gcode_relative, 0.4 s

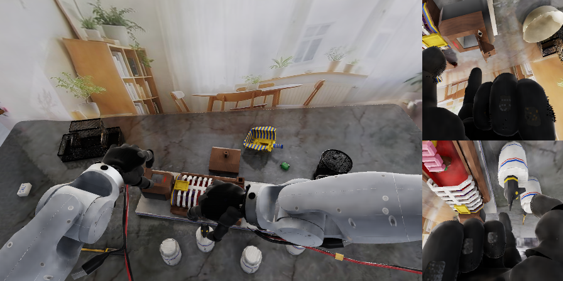R 337 2 128, -32 38 -87, -77 -63 1, 42, tips -23 -124 218, -8 -170 204, -6 -114 116, 1 -118 100, 4 -112 83. L 460 157 160, 8 -41 -91, 98 18 0, 43, tips -25 141 199, -14 188 192, -14 134 98, -5 130 90, 3 129 80. Camera 93 -19 711, 66 1 -75, -1 -100 -2

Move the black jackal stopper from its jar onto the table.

T1 G91 G1 X0.7 Y2.3 Z-13.6 A0.3 B-0.4 C0.5 S45.1
T2 G91 G1 X0.0 Y0.0 Z0.0 A0.0 B0.0 C0.0 S42.3
